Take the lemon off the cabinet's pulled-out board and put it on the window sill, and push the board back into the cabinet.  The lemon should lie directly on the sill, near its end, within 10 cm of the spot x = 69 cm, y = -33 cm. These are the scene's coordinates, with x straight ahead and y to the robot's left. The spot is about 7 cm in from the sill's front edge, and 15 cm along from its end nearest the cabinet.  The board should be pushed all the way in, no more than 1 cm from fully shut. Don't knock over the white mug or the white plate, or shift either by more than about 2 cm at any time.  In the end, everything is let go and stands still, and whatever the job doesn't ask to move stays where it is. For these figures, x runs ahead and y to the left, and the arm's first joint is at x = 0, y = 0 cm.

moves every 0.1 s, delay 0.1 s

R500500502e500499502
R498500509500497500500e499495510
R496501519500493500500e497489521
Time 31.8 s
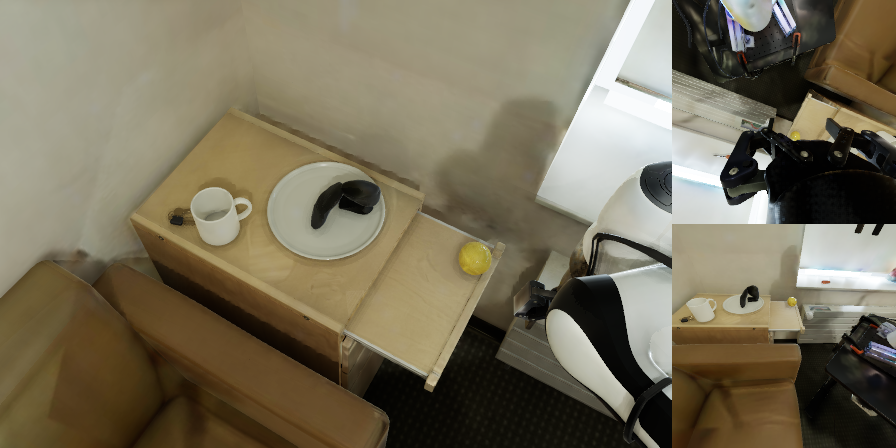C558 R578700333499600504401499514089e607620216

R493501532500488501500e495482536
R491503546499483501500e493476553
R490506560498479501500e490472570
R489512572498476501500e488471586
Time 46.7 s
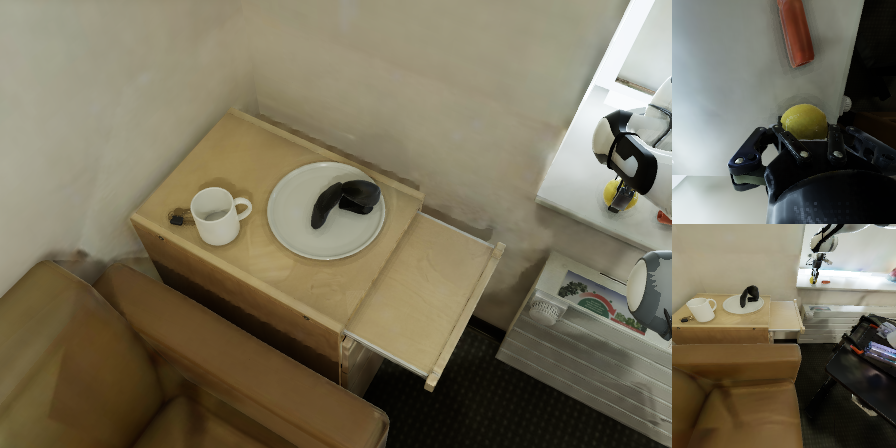C558 R654781444501600500450500413063e622678334

R504502502
R504502501
R504502501
R503502501
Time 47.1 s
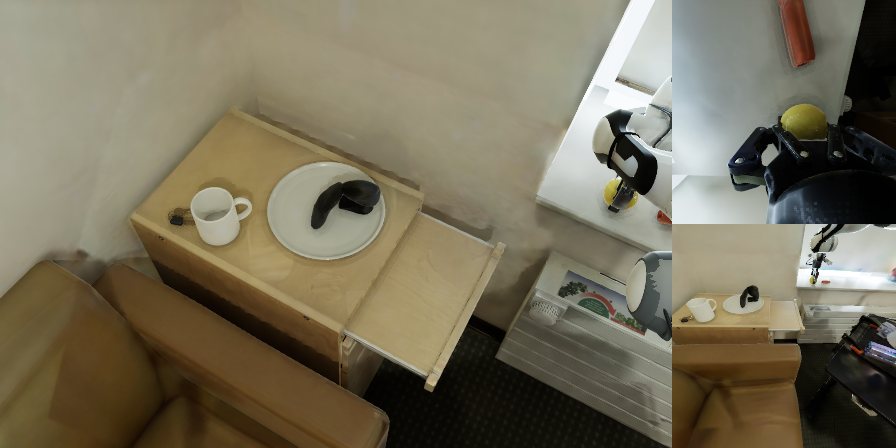C558 R654781444501600500450500413063e622679334

R503502501
R502502500
R501503500
R500503500
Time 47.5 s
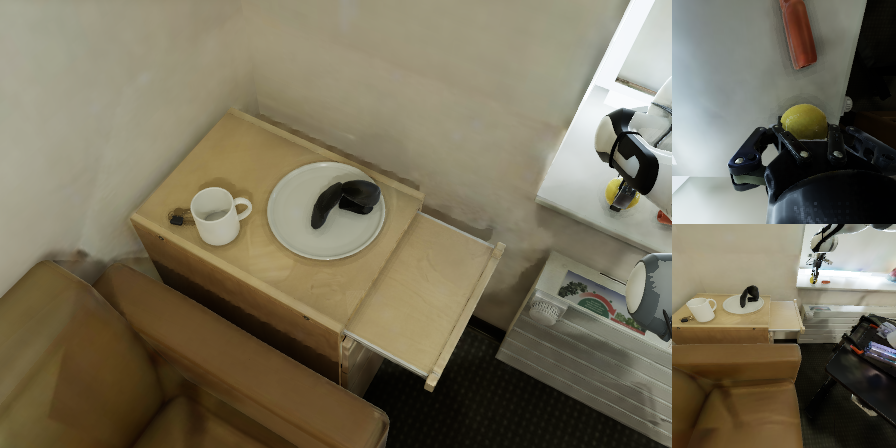C558 R655781445501600500450500414063e623680334

R499502499
R499502499
R499502499
R499502499
hold
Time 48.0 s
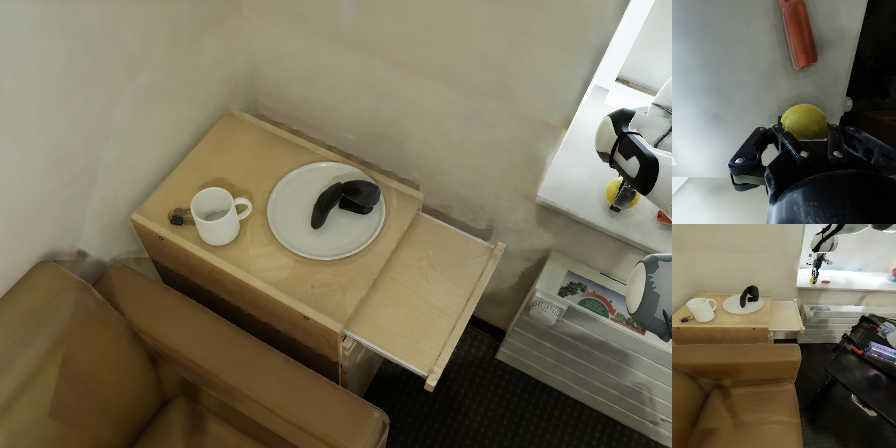C558 R655781445500600500450500414063e623680334

hold
R499500500500500500526
R499500500500500500526
R499500500500500500526
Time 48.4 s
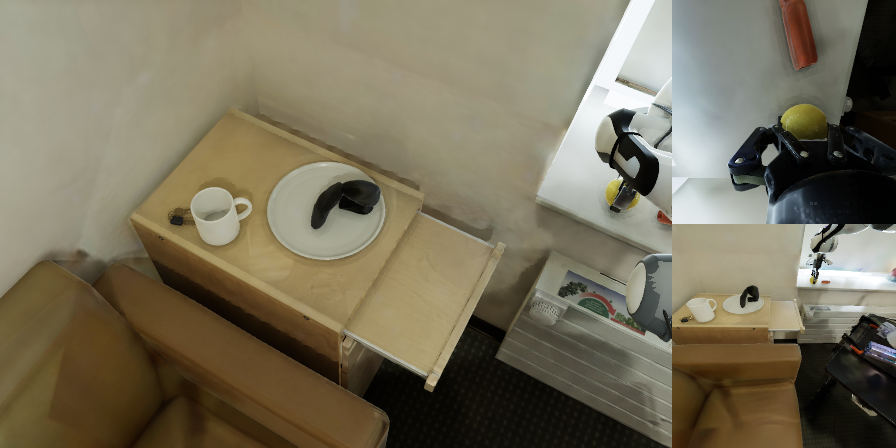C558 R655782445500600500450500414066e623681334

R500499500500500500519
R500497501500500500509
R501496502
R501496502
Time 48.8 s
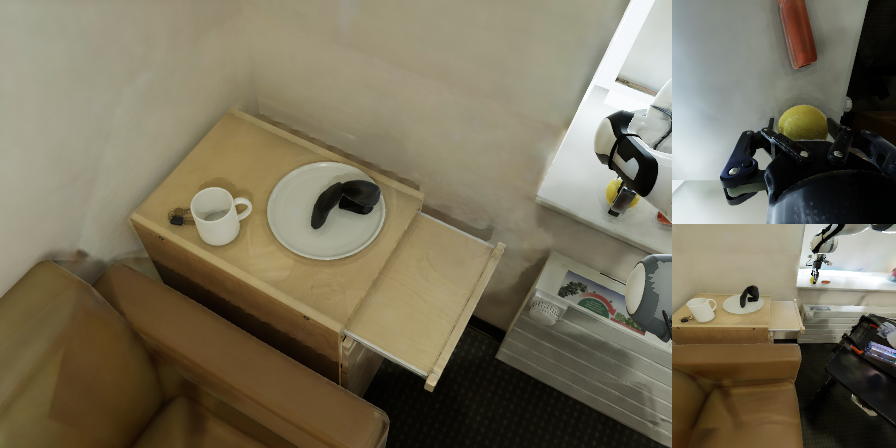C558 R655783444500600499450499414089e623681334

R501496502
R501497501
R500498500
hold
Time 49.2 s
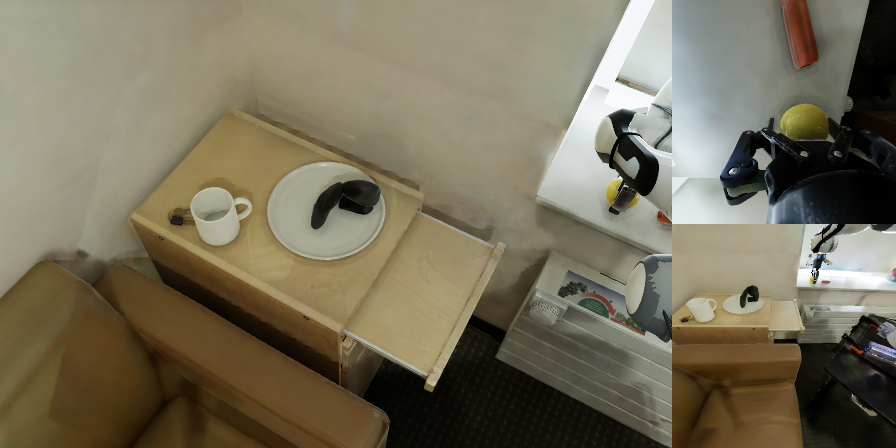C558 R655782445500600500450500414089e623681334

hold
R500489498
R500478498
R500460498
R499444497
R499444496
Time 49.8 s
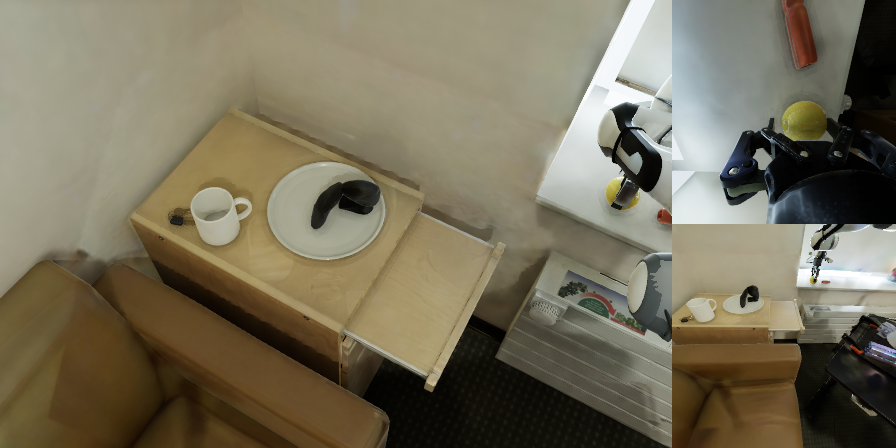C558 R655776446500600500450500414089e623679333

R499449494
R499469492
R499486491
R499498491
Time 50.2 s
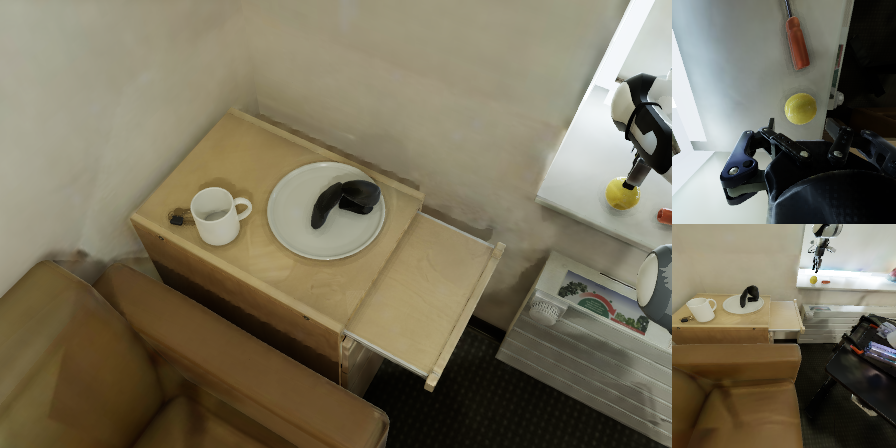C558 R656761447500600501450501414089e622672332

R499503491
R499503491
R499501492
R499498495
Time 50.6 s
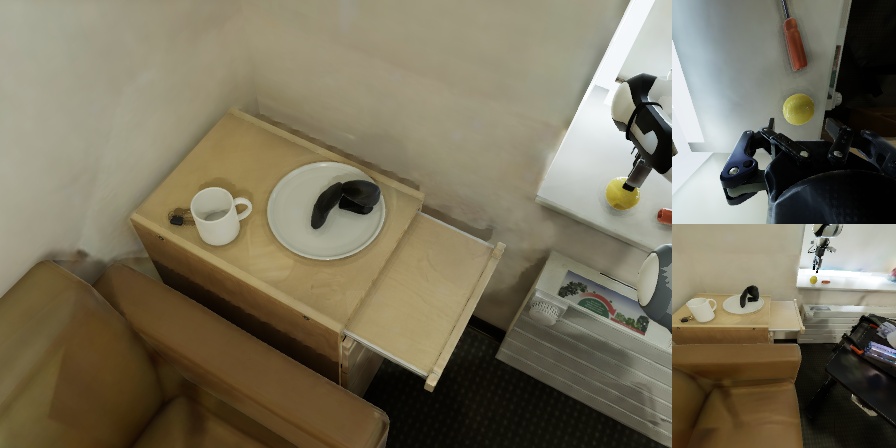C558 R655762446499600500450499414089e622671332

R500496497
R500496499
hold
hold
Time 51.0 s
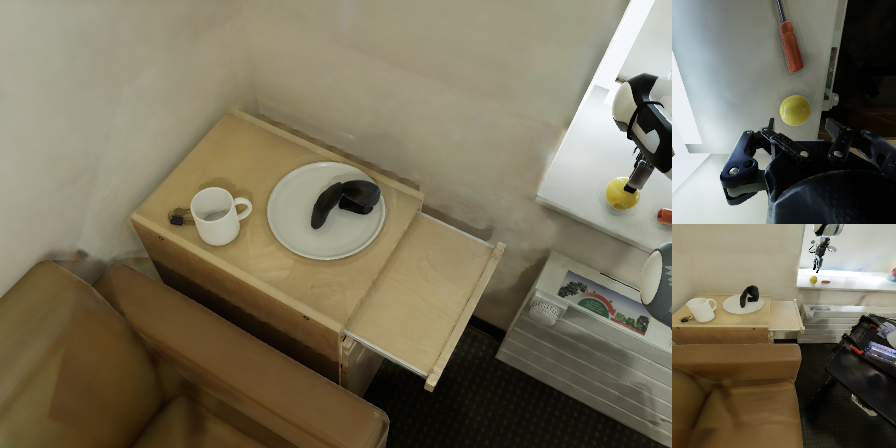C558 R655761444499600499450498414089e622669332

R500502503
R500503503
R500502503
R501502503
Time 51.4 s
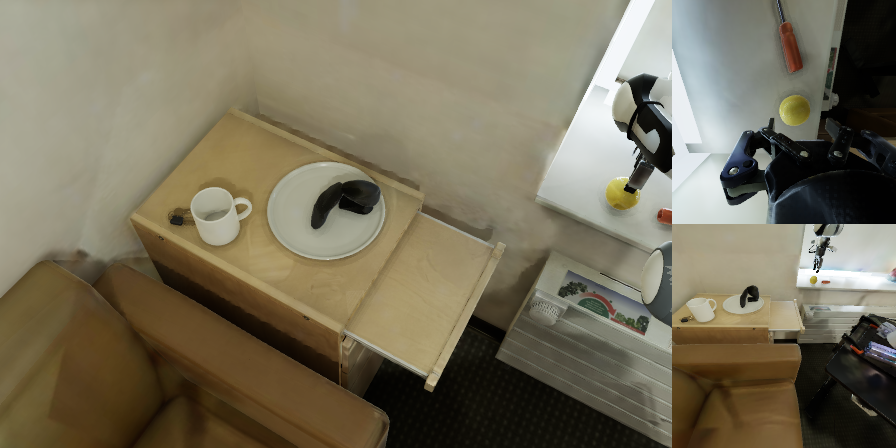C558 R655761444500600499450499414089e622669331

R501501502
R501501502
R501501502
R501501502
R494502494
R486502486
R476503474
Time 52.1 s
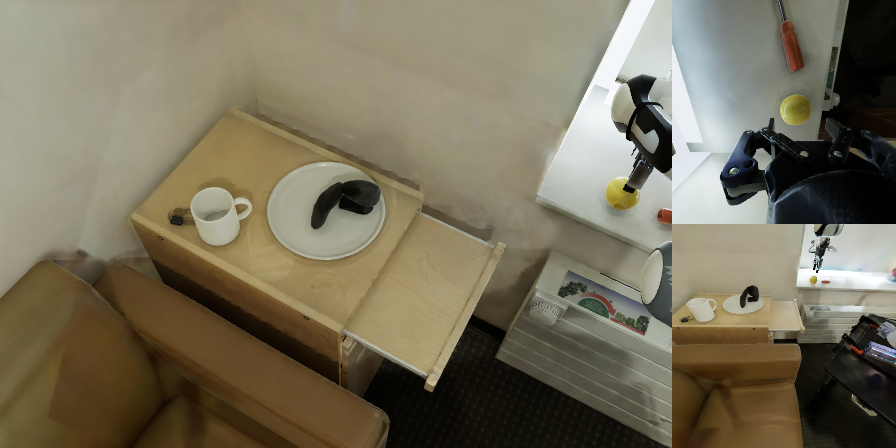C558 R654762444500600500450500413089e621667331

R468500463
R464496455
R462494450
R462493447
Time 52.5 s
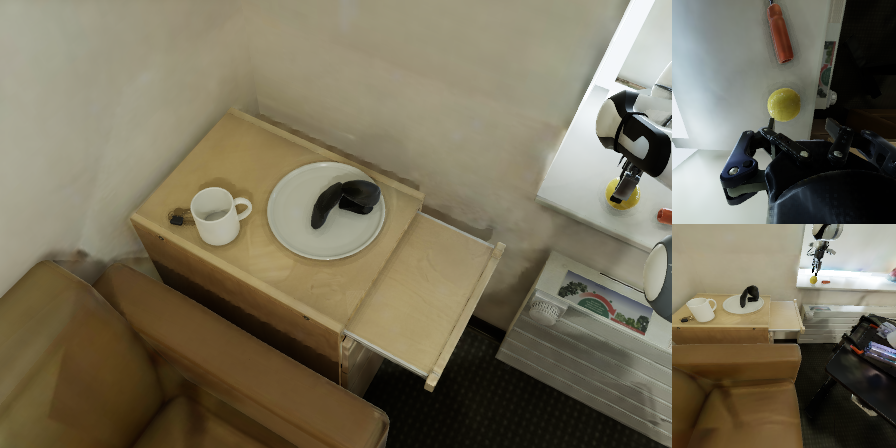C558 R647765439500600501452501412089e618659328

R462494445499503500500
R471494454499503500500
R471497455499503500500
R471500456499503500500
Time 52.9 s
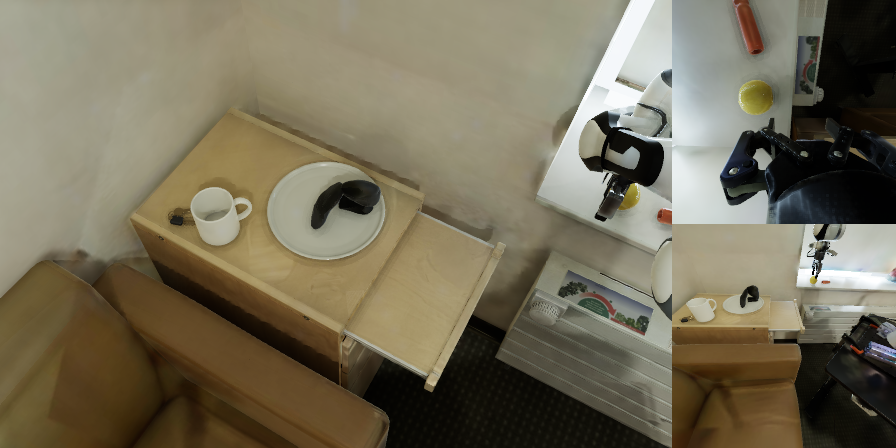C558 R637765428500600500452500412089e614647323

R468503454499503500500
R473502462500503500500
R473505463
R472508464500503500500
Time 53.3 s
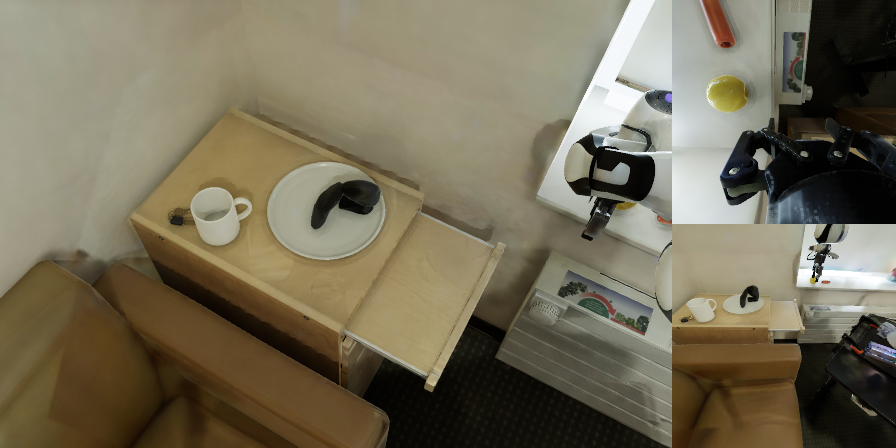C558 R629767419500600499452499412089e611640319

R470512462500503500500
R475510468500503500500
R476513470500503499500
R476517471500503499500
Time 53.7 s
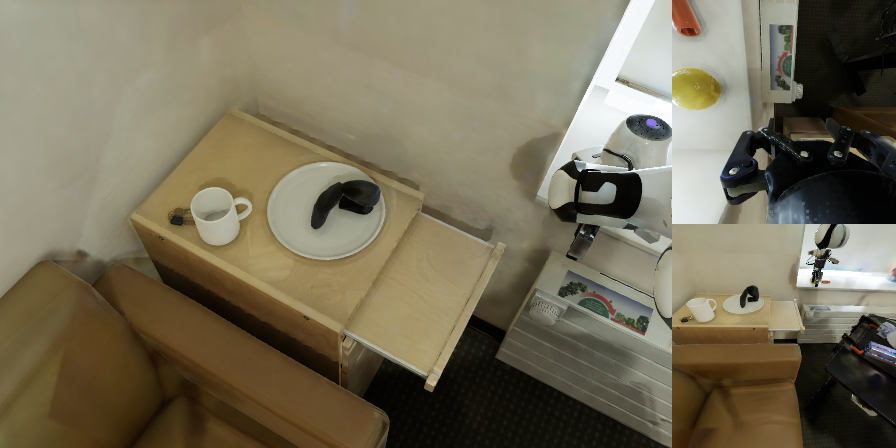C558 R622772410500600499452499412089e608637316

R474522470500503500500
R479518476500503500500
R479520477500503500500
R480523478500503500500
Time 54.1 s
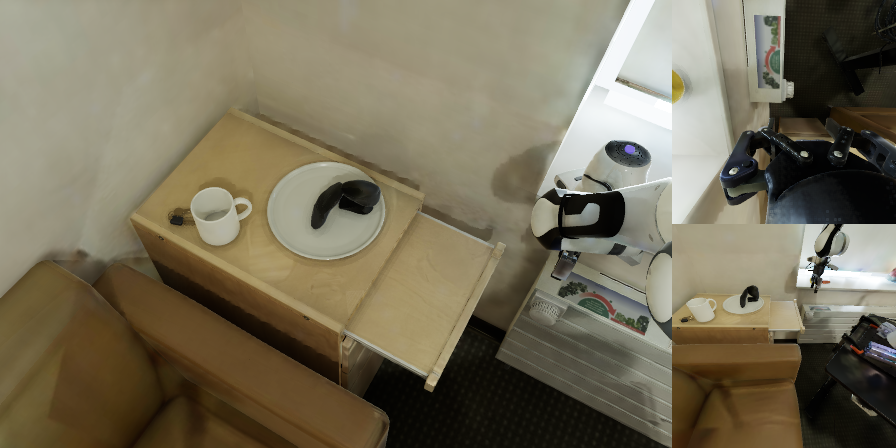C558 R615779403500600499453499412089e606636316

R478529477501504500500
R481525482500504500500
R480528482500503500500
R479530482500503500500
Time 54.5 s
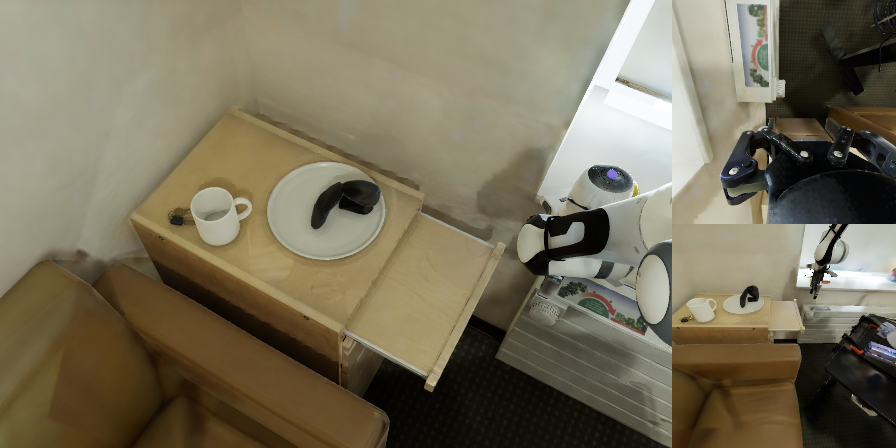C558 R609787397500600499452499412089e604637317

R477533481501503500500
R481528484500503500500
R480529484500503500500
R479530484500504500500
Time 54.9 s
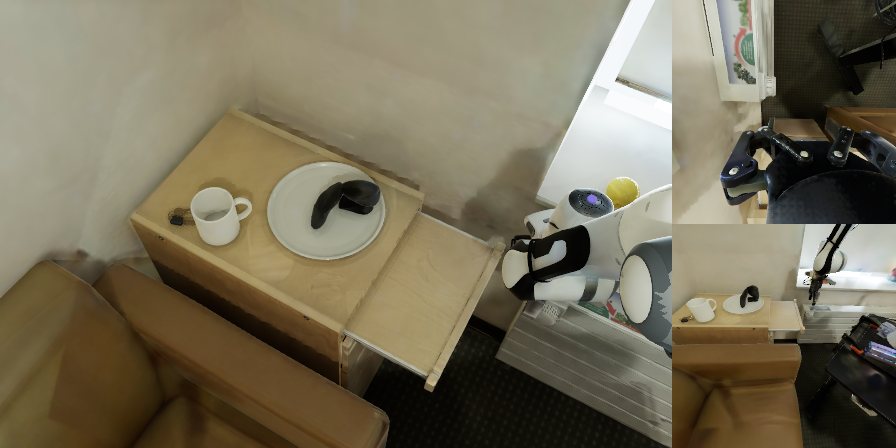C558 R603796391500600499453499412089e601641320

R476533482500504500500
R480527485500504500500
R475526489500503500500
R470525494500504500500
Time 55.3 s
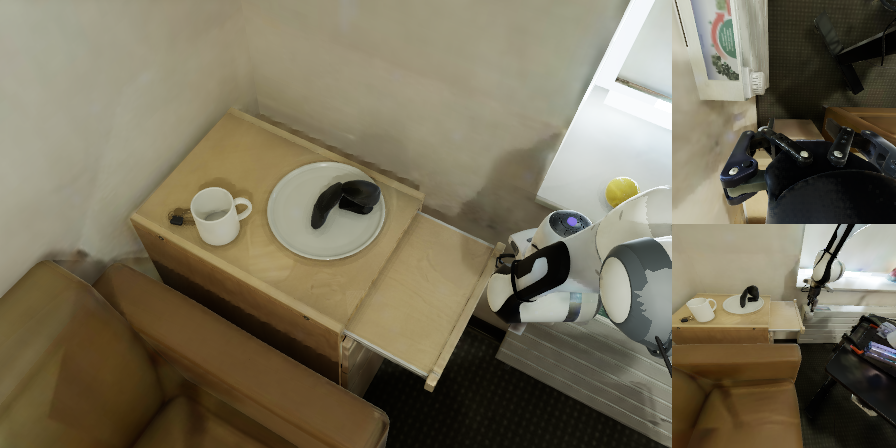C558 R597804386500600499453499412089e598645323

R473519497501504500500
R468515504501504500500
R464511511500504500500
R461507518500504500500
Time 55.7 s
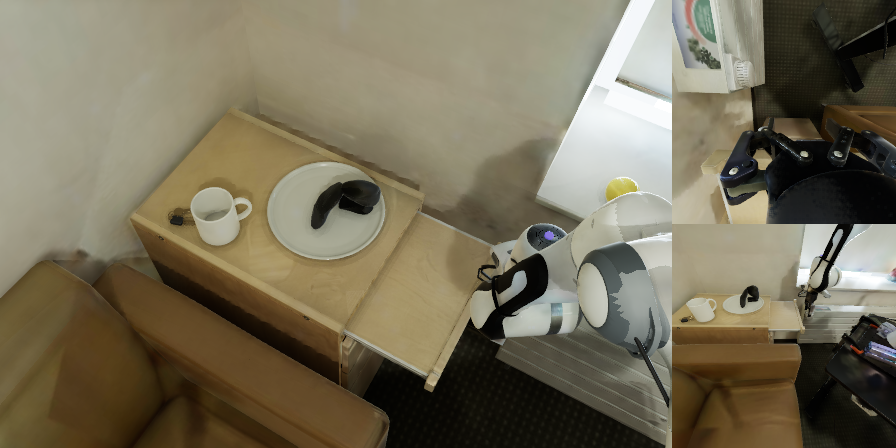C558 R587810383500600499453500412089e592649324

R458505523500504500500
R457505526500504501500
R457505527500504502500
R469505522499504502500
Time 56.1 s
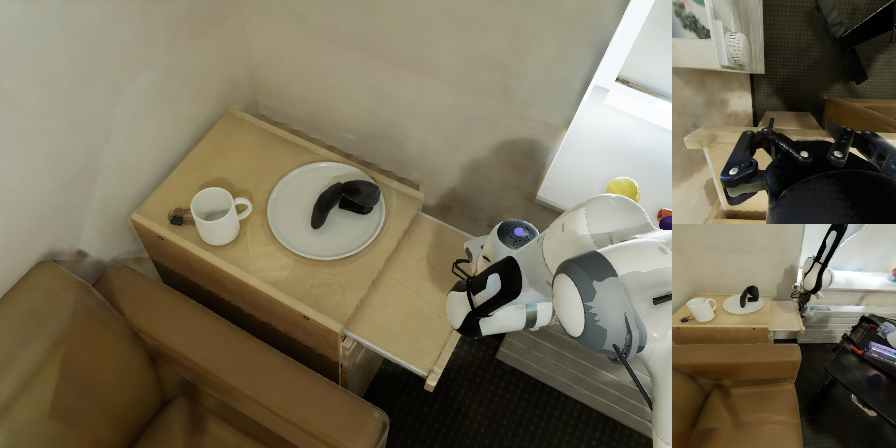C558 R576810388500600502453501412089e587651325

R465505525500504504500
R460504527500504505500
R462504526500504505500
R457504529501504505500
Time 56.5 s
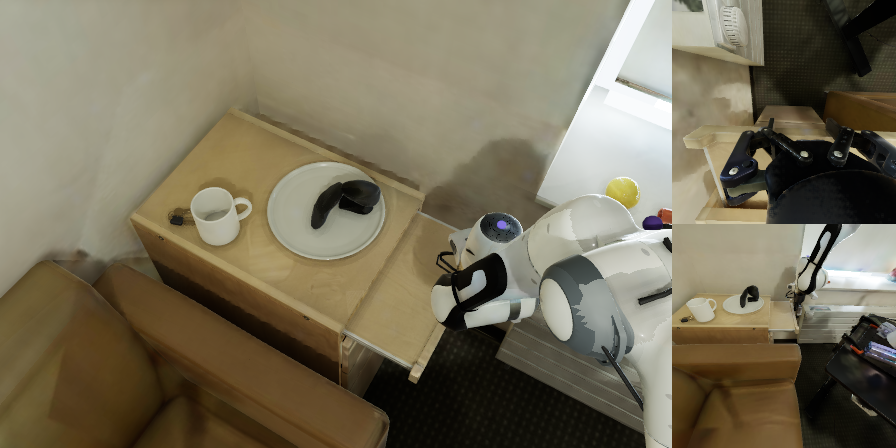C558 R568810393498600503453501412089e584653326

R454504531501504506500
R458504528501504505500
R455504530501504506500
R453503531501504506500
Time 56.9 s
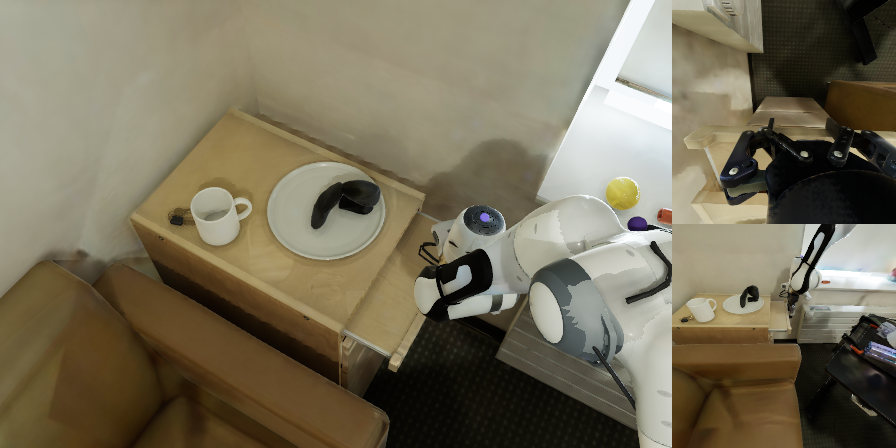C558 R557810399494600505453502412089e582657327

R458503528500503506500
R457503529500503506500
R459503528500503505500
R461503526500504505500
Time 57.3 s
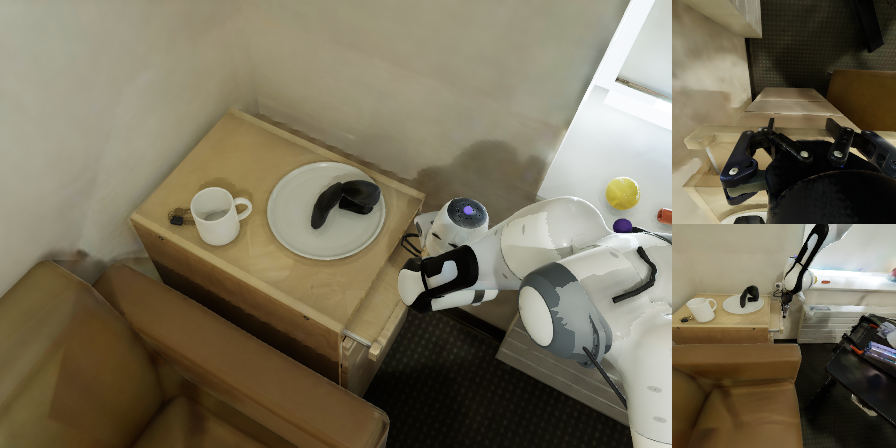C558 R547810405490599507453501412089e580661328

R469503522500504504500
R472503519500504504500
R475503517499504503500
R477503516499504503500
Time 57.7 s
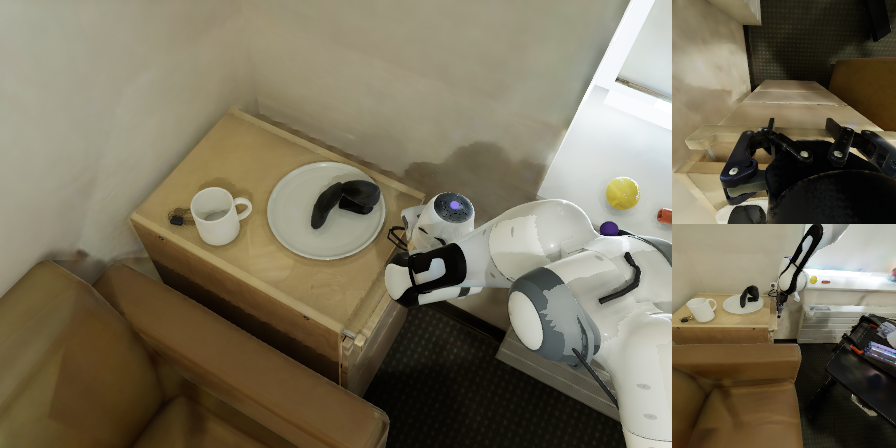C558 R540810409487599509453502412089e578665329

R480502514498504503500
R481502513498503502500
R482502512498503502500
R482502512498503502500
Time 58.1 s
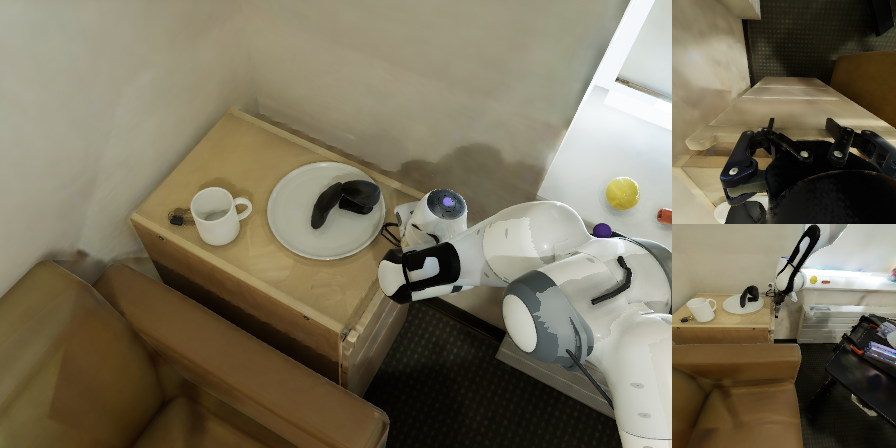C558 R537811411486599509453502412089e577666329

R482502512498504502500
R483502511498504502500
R486502509498504502500
R488502508499503501500
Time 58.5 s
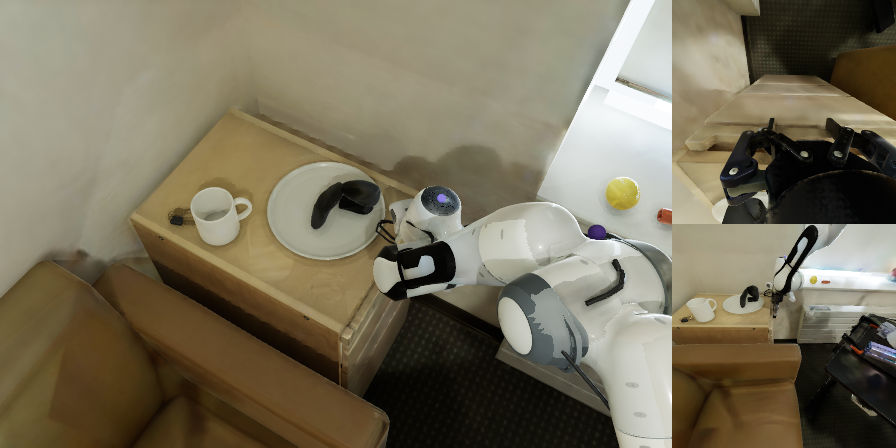C558 R534811413486599509452501412089e576668329

R491502506498503501500
R492502506498503501500
R492502505498503501500
R492502505498503501500
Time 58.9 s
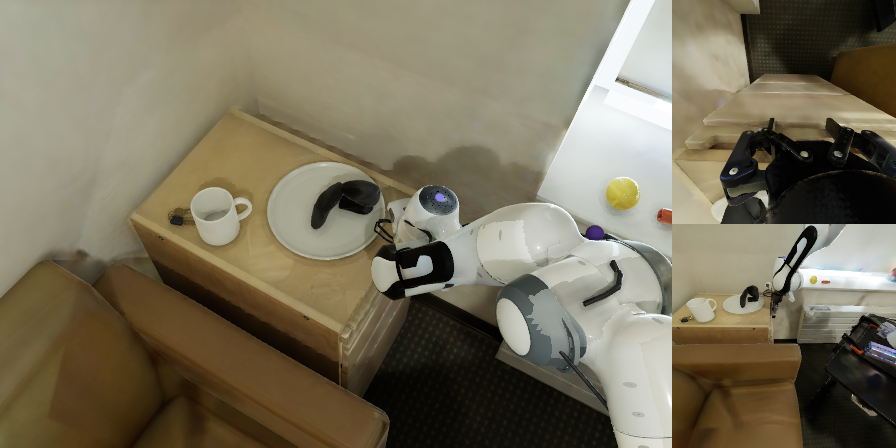C558 R533811413486599509452501412089e576669329

R493502505499503501500
R493501505
R493500505
R493499504
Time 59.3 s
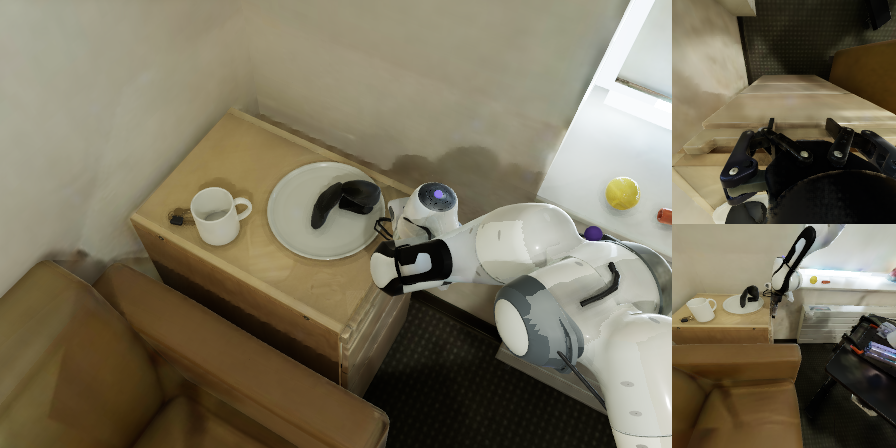C558 R533811414486599507450499413089e575670330

R493498504
R493498504
R493498504
R493498504
R493498504
R493498504
R493498504
R502495499
R511492493
R522475487
R533459480
R536439476
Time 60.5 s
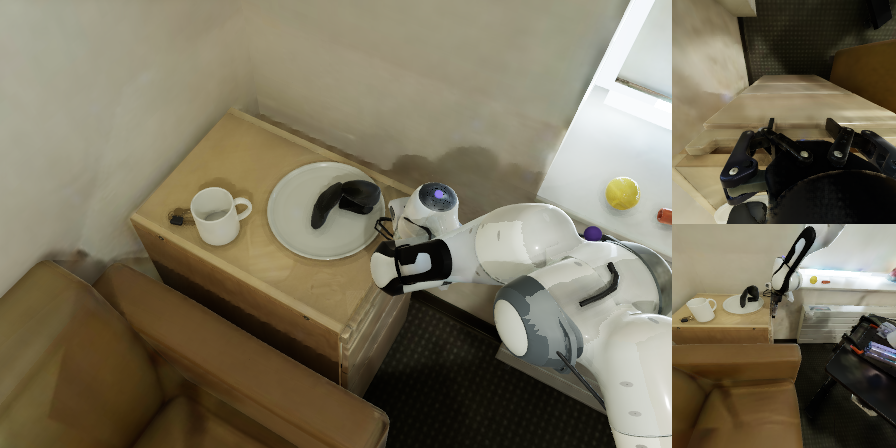C558 R534810414486599508449500414089e576668329

R535426472
R527439472
R523449469498497500500
R520461468497497500500
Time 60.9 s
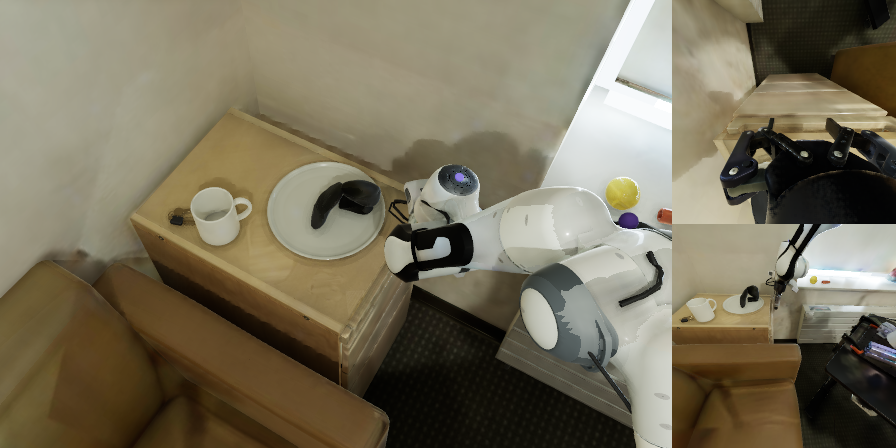C558 R540792415485598511448502415089e580655325

R518475470497497500500
R517484473497497500500
R516491476497497500500
R515495478497497500500
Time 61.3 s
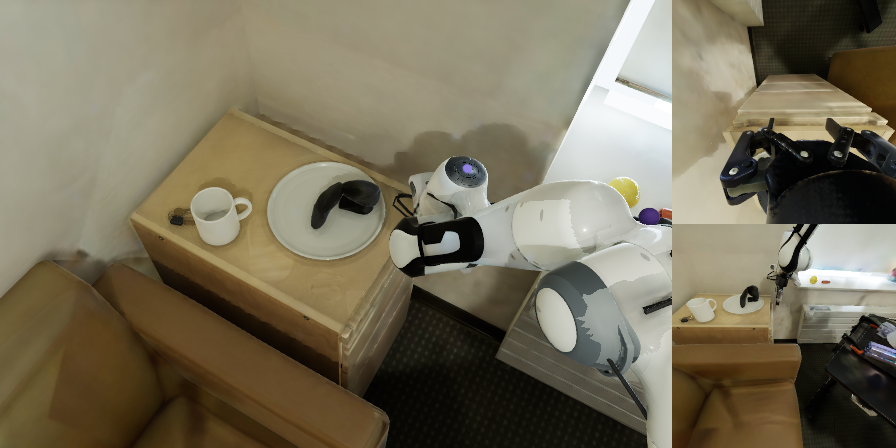C558 R541787413485598511448501415089e582649322

R514496479497497500500
R513495480498498500500
R512496481
R510498482
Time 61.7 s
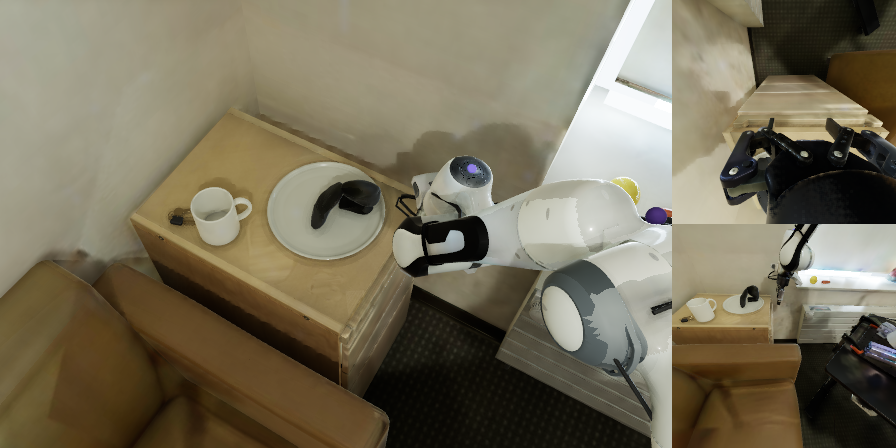C558 R543785411485598510449501414089e583647322

R506502485
R503505489
R500505495
R499504500
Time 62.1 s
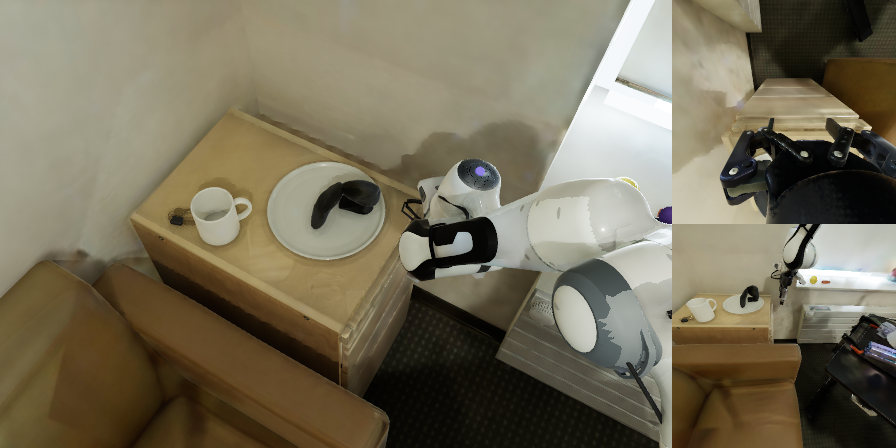C558 R545785407485599508450499414089e584644320

R499503504
R499502505
R499502505
R499502505
R499502505
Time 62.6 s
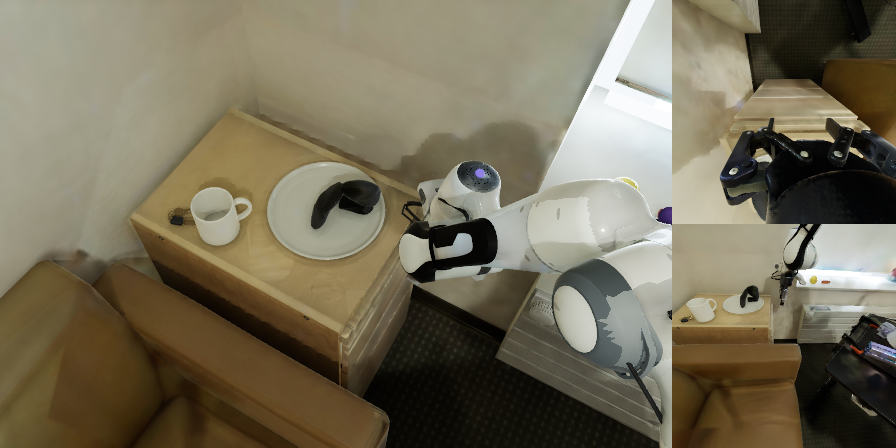C558 R545786406485599508450499414089e584644320

R499502504
R499502503
R499503503
R499503503
R499502503
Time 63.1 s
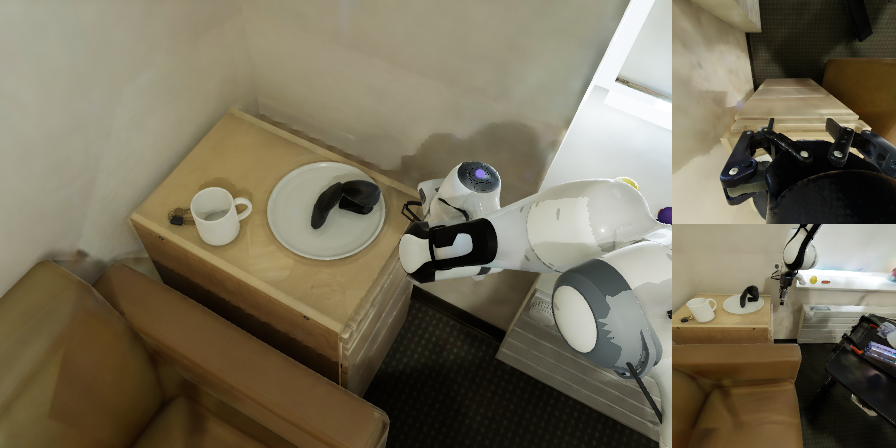C558 R545786407485598508450500414089e584645320

R499501503
R499500502
hold
hold
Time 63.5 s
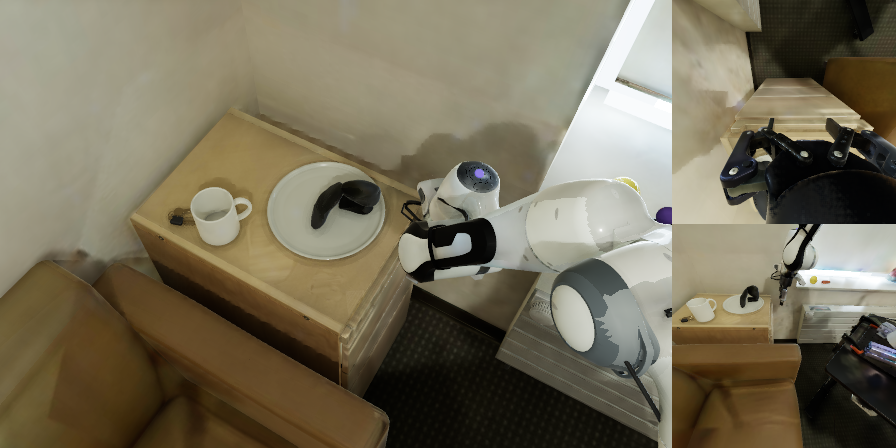C558 R544786407485598509450500414089e584645321

hold
hold
hold
hold
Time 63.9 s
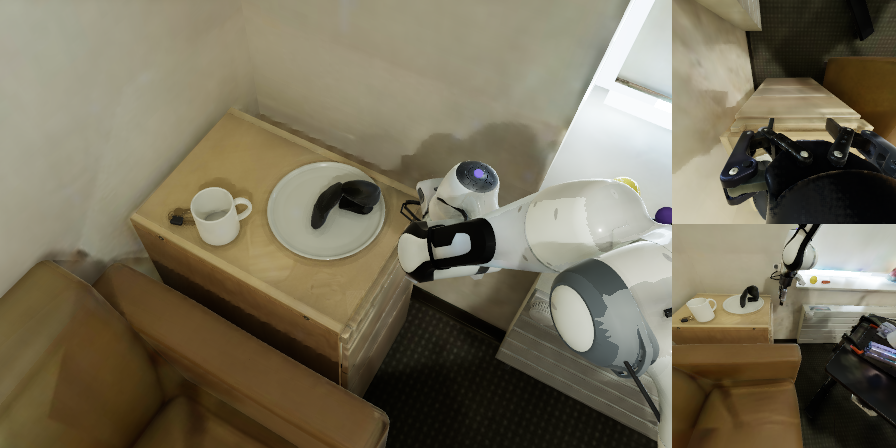C558 R544786407485598509450500414089e584645321

hold
hold
hold
hold
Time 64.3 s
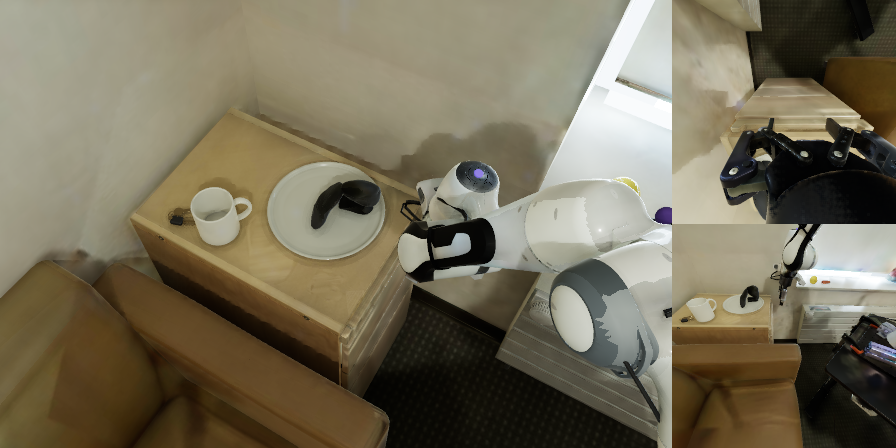C558 R544786408485598509450500414089e584645321

hold
hold
hold
hold
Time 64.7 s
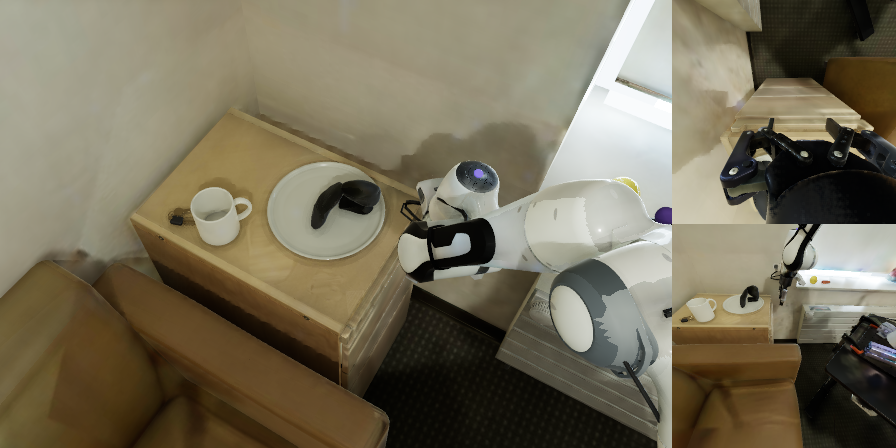C558 R544786408485598509450500414089e584645321

done
